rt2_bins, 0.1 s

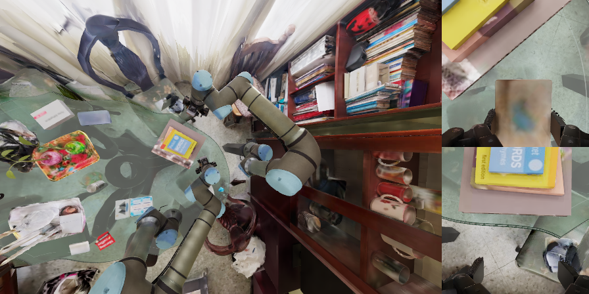R 498 -188 198, -7 15 -99, 90 43 0, 87. L 175 -29 90, 0 0 -100, -30 -95 0, 64. Camera 367 -52 996, -17 -16 -97, -59 -77 23

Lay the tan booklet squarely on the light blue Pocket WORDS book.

0 128 128 128 128 128 128 0 138 128 129 128 128 137 129
